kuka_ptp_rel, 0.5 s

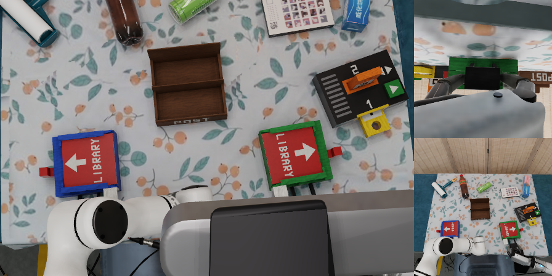R joints 11 -98 10 -38 19 -91 123, 244 -220 43, 84 6 -54, -9 99 -3, 48, tips -9 69 129, -8 137 136, -14 92 79, -32 91 75, -51 96 71. L joints -97 -113 -13 -61 -93 104 9, 263 235 46, 18 2 -98, -5 100 2, 48, tips -3 63 136, -2 132 144, 8 87 85, 26 89 81, 44 95 78. Camera 203 -7 1102, 19 -1 -98, -8 -100 0

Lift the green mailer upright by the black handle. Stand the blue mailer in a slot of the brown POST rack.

R: PTP_REL {A1 4.16, A2 24.94, A3 -1.87, A4 -37.39, A5 4.47, A6 19.51, A7 13.66}
R: GRIP(0.0)
L: PTP_REL {A1 0.14, A2 9.08, A3 0.02, A4 3.33, A5 0.05, A6 3.02, A7 28.54}
L: GRIP(0.0)
